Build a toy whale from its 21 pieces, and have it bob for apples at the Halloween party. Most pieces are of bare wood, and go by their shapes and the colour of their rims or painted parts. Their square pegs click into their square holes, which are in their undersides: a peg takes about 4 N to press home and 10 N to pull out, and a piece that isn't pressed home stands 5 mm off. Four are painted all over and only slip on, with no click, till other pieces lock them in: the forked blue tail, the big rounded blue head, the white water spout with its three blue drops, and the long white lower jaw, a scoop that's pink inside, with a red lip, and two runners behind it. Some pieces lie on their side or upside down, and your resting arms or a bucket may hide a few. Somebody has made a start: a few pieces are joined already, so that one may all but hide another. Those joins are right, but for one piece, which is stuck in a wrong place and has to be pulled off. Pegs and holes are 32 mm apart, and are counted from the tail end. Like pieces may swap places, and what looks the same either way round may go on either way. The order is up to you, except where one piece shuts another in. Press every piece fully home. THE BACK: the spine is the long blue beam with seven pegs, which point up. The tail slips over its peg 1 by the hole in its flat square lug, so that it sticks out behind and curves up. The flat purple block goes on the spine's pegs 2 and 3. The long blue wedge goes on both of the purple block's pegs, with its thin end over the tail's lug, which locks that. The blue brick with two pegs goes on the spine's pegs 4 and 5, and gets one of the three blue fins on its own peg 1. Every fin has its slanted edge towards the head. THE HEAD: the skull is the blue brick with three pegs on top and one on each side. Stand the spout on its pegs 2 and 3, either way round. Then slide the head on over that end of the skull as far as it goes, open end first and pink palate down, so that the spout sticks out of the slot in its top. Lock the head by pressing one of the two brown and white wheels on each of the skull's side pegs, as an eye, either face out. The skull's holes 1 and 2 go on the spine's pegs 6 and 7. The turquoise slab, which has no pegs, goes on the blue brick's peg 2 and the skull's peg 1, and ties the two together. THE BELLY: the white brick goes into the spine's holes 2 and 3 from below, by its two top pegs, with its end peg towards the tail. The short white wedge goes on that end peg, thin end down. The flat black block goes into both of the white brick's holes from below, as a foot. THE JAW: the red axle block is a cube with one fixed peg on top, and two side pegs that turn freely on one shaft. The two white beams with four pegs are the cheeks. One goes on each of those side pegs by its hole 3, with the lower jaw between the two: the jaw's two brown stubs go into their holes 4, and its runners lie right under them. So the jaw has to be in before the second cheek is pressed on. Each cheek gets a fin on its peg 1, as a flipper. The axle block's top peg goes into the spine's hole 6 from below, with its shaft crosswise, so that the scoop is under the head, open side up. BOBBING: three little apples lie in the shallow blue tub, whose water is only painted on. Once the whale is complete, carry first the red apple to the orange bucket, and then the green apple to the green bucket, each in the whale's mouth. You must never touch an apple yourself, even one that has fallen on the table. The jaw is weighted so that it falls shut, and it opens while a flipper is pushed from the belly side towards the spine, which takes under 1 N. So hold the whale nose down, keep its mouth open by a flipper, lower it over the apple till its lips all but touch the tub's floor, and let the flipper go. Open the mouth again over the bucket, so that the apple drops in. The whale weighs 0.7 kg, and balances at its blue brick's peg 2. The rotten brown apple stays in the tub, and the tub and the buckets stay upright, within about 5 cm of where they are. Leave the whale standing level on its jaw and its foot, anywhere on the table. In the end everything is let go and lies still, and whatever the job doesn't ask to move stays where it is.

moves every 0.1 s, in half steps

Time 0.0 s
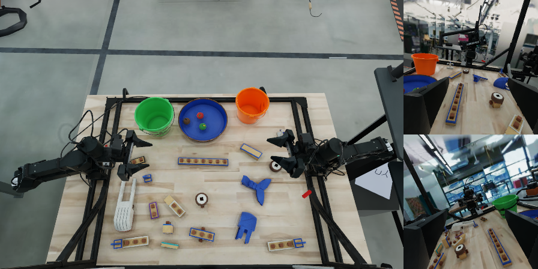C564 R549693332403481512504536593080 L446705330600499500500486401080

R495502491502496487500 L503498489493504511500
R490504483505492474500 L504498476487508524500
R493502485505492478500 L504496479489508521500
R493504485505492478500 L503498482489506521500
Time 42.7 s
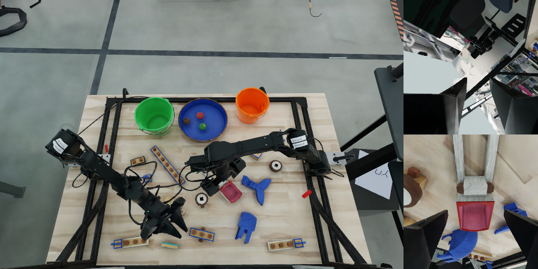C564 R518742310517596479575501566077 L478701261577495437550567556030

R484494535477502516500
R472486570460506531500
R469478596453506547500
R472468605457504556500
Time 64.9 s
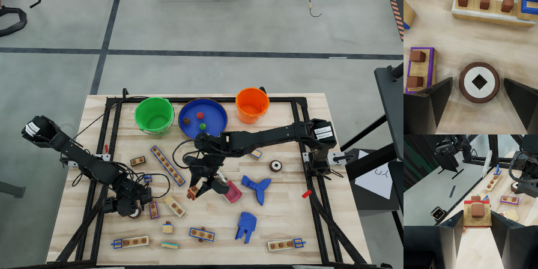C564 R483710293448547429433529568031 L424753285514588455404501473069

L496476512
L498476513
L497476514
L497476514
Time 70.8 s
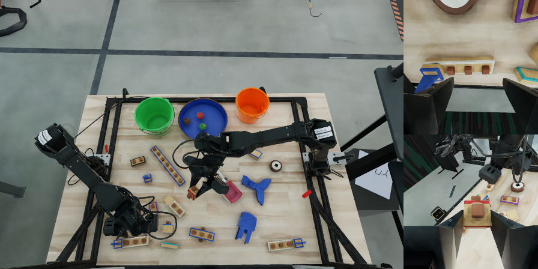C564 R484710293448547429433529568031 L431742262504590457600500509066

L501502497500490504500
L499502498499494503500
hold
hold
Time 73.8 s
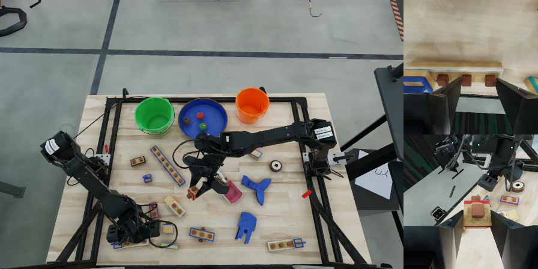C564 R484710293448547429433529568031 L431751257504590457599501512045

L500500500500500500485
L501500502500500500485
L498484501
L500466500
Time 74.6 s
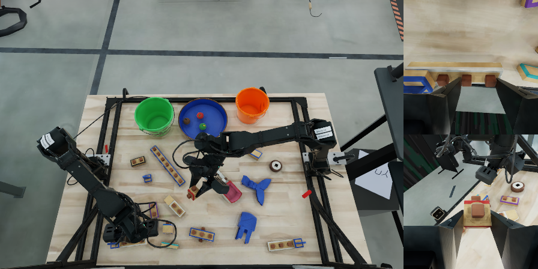C564 R483710293448547429433529568031 L431742258504590457599502512045

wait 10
R499502503
R500502507496504498490
R498504513492510495490
R498508520489516493490
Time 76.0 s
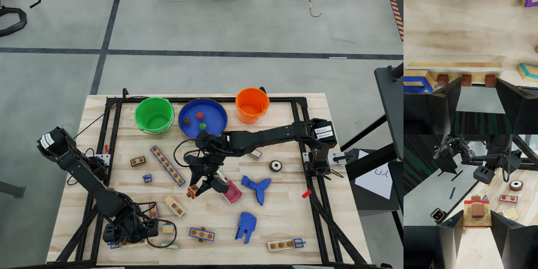C564 R483711295445545430437533570031 L431742258504590457599501512045

R498512524484520493490
R500512531481524492490
R503512533479528492490
R508512540474530492490
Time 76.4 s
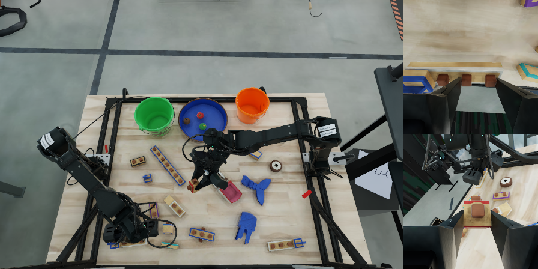C564 R484713301436539434451545575031 L431742258504590457599501512045

R511510542470530492490
R517510544466530490490
R523508542464530491490
R529506544463530492490
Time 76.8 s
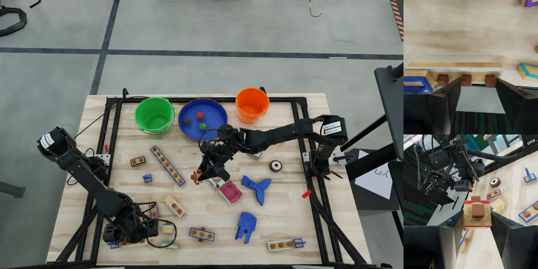C564 R487714310424529442470564571031 L431742258504590457599501512045

R533502543459530494490
R538502540460528496490
R543498537458526497490
R547496535460522499490
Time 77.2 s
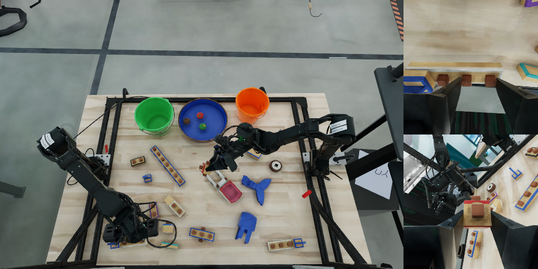C564 R495713318414516451484583554031 L431742258504590457599501512045

R547492532461520500490
R549494527462516499490
R547492523465514500490
R545492520469512500490
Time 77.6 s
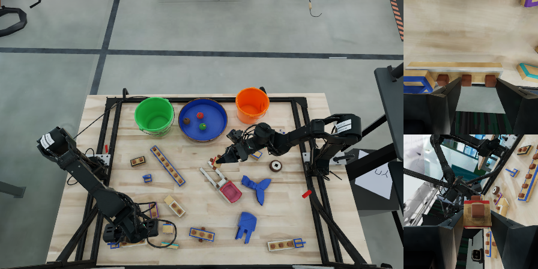C564 R504711323409504459489594533031 L431742258504590457599501512045

R540490516473510502490
R533492513479508503490
R526496508485504502490
R515498505491502501490
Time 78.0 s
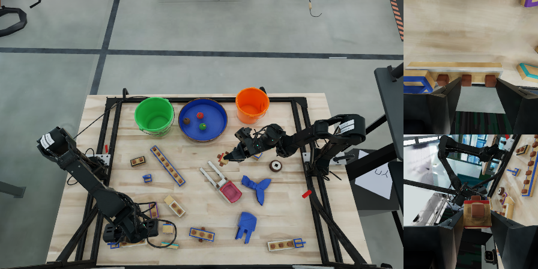C564 R510709325407497463489597521031 L431742258504590457599501512045

R505500501
hold
hold
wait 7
L498470501
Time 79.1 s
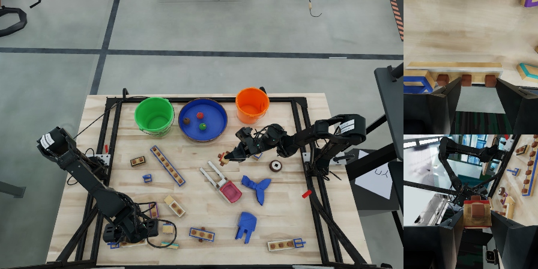C564 R510709325407497464489597520031 L431742257504590457599501512045

L500438500
L500422500
L498426504
L500424500
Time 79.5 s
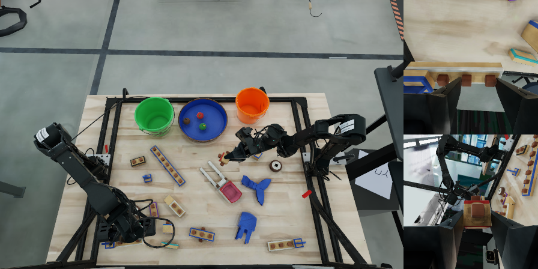C564 R510709325407497464489597520031 L431727258504590457599501512045

L500424500
L498424501
L497424502
L497424502
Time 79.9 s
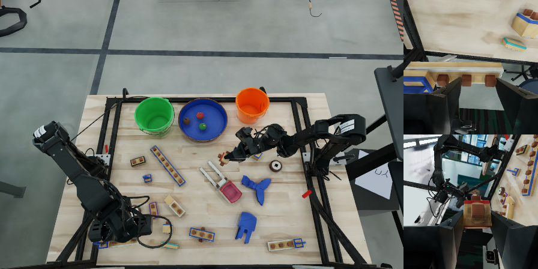C564 R510709325407497464489597520031 L431712257504590457599501512045

L499424503
L500454500
L500484500
hold
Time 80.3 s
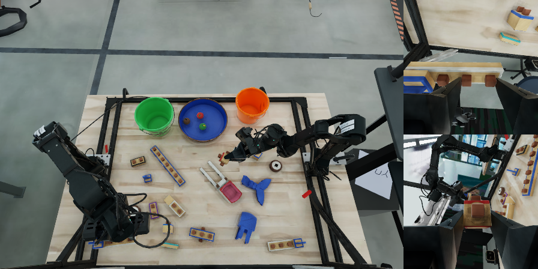C564 R510709325407497464489597520031 L431705258504590457599501512045

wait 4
L503502498
L512504497501500495490
L525506494500502488490
L541508494500502481490
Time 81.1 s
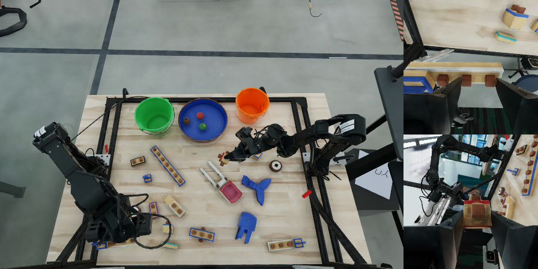C564 R510709325407497464489597520031 L435706257508590457599496512045

L554512493502502476490
L566512493501500471490
L576512494504500467490
L585512498506498464490
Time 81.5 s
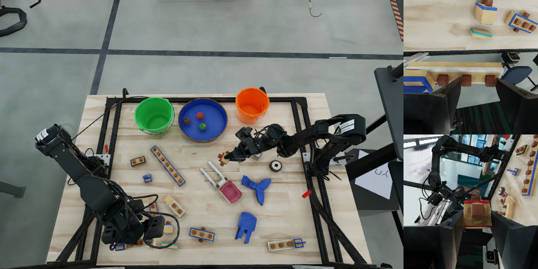C564 R510709325407497464489597520031 L448709256526587459597477511045

L591510499507498461490
L598508504509498457490
L601506509511496456490
L604502517514492454490
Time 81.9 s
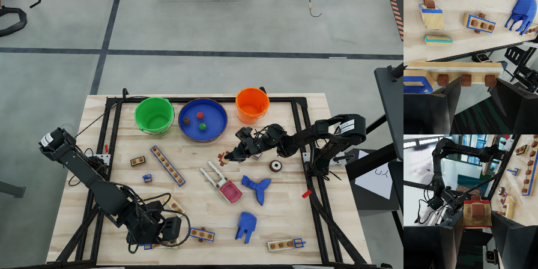C564 R510709325407497464489597520031 L468711257551579465585449509045

L603498524514490454490
L600498531517488455490
L595492538519484454490
L589488547522480454490
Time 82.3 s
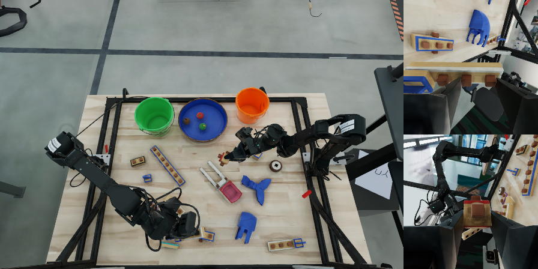C564 R510709325407497464489597520031 L488712263576562479564424507045

L582488555522478459490
L575486562523476461490
L564486567522474463490
L552484571523472465490
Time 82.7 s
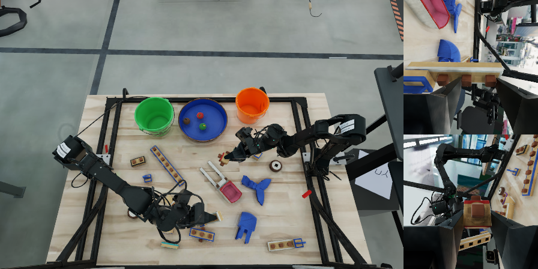C564 R510709325407497464489597520031 L502709276592540501540408501045

L543486575522470470490
L530486577521468473490
L519488575518468475490
L512490574517468478490
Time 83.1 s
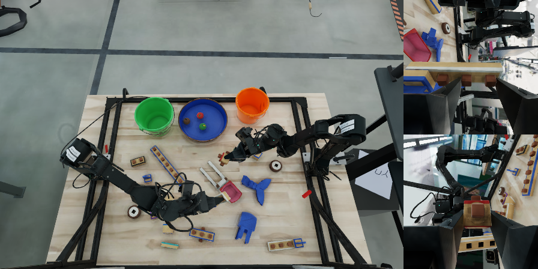C564 R510709325407497464489597520031 L509707291595521525523403493045

L506492571515468482490
L499494568514468485490
L493498562512472488490
L492498556508474490490
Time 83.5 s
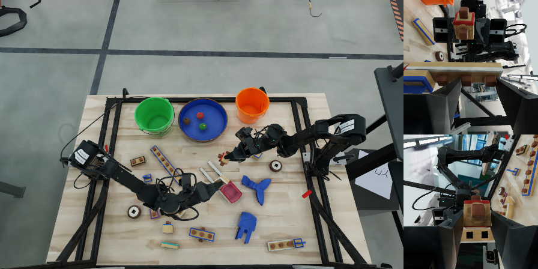C564 R510709325407497464489597520031 L508706304589507545515402487045

L489500548507476491490
L489500539506480494490
L489500532504484495490
L491500524502490496490
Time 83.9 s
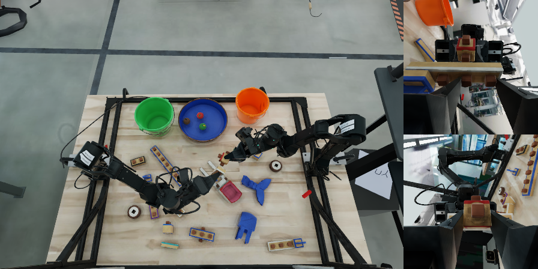C564 R510709325407497464489597520031 L506706311583502556512402485045

L495500515502494499490
L499500505
hold
hold
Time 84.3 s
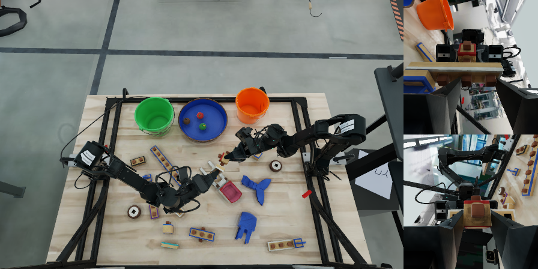C564 R510709325407497464489597520031 L506706313582501558512402485045

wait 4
L501502502500498500490
L508504505502496499490
L509504507502494496490
L505502504
hold
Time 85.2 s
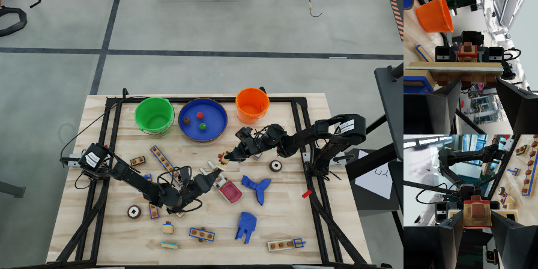C564 R510709325407497464489597520031 L507706314580499560511402484045

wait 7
L502500503
L504500507
L506498506
L505498509
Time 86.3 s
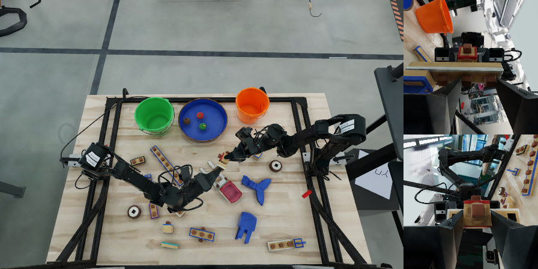C564 R510709325407497464489597520031 L508706315580499560511402484045

L504500507
L504498507
L503498505
L501500506
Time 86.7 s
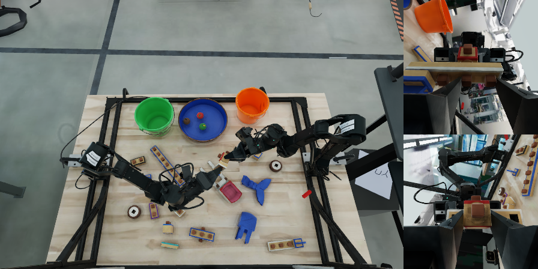C564 R510709325407497464489597520031 L509706316580499560511402484045

L500498507
L499498510
L499498510
L499498510
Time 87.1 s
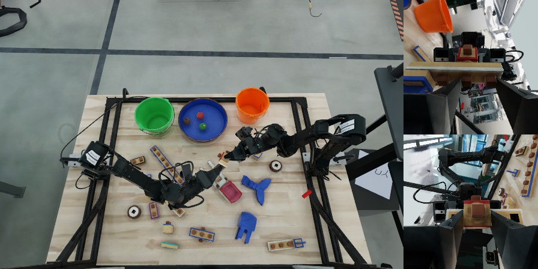C564 R510709326407497464489597520031 L509706317581499559511402484045

L499500510
L498496513
L499496514
L498498515
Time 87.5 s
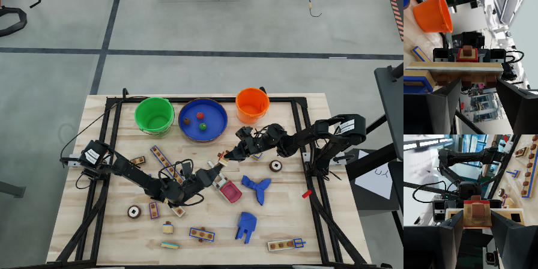C564 R510709326406497465489597520031 L509706318581500558511402484045

L498498513
L499498514499500498490
R502500496 L497496518
R502502496 L497496518
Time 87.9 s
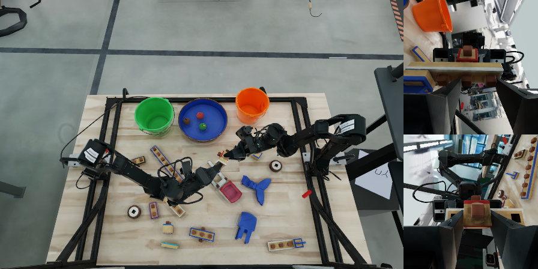C564 R510709327406497466489597520031 L509706319582500557511402484045

R501500495 L498496520
R500502493 L499496517
R501502495 L500500500500500500490
R502500492 L500500500
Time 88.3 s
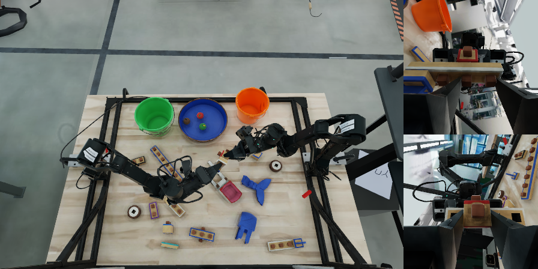C564 R510709327406496466489597520031 L509706319583500556510402484045

R502500492 L500502504
R501502495 L500500507
L498498508
L500498507
L500500507
R502502496 L500498507
R502502496 L499498505
L500498500
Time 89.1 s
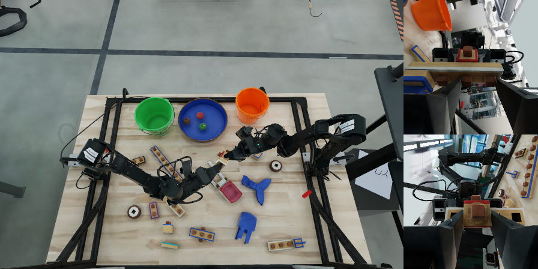C564 R510709326406497465489597520031 L509706319583500556510402484045

L501500497
L501500497
L502500496
L501500495500496500490
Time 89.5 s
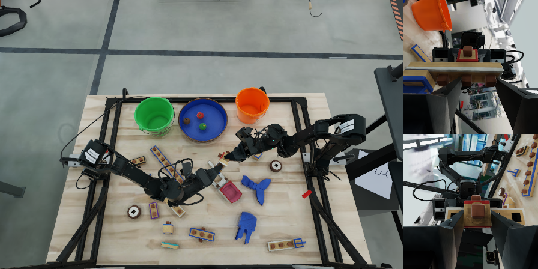C564 R511709325407497464489597520031 L509706318582499557510402484045

L501500497
L501500495
L500500493500496500490
L501500490
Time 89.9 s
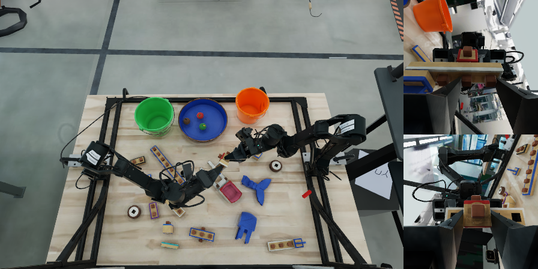C564 R511709325407497463489597520031 L510706317581499559511402484045

L501502490500496500490
L500500493
R498498504 L500502496
R498498504
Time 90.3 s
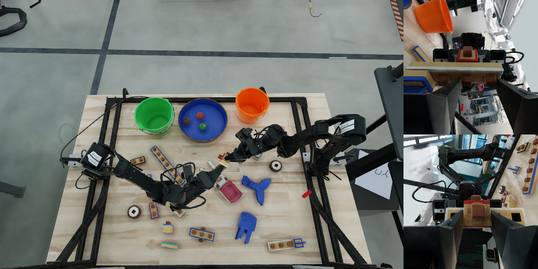C564 R511709324407497462489597520031 L510706316579499561511402484045

R499500505
R499500505
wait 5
L500498496
L498500497
hold
hold
L500502496
hold
R499498503
L499498505
R501498502 L497498514
L497500511
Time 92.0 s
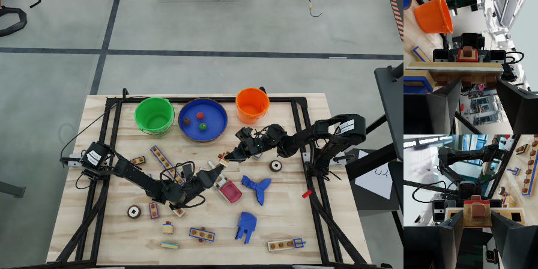C564 R511709325407497464489597520031 L509706317580499560511402484045

R501500497499500498519 L499498505
R499500498499498498519
R500500500500500500515
hold
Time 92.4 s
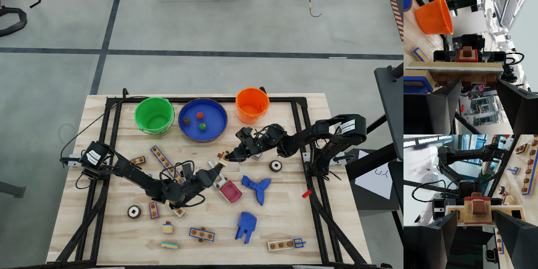C564 R511709325407497463489597520049 L509706318580499561511402484045

hold
hold
hold
R505500504
R510500505
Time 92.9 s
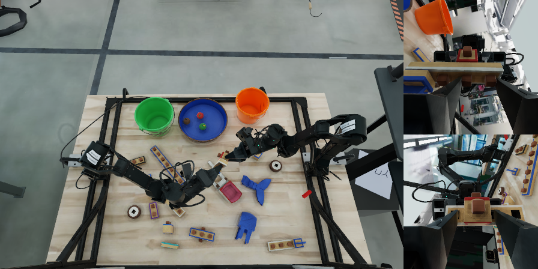C564 R511709325407497464489597520049 L509706318580499561511402484045

R512502504
R511500503
R511500503
R509502504
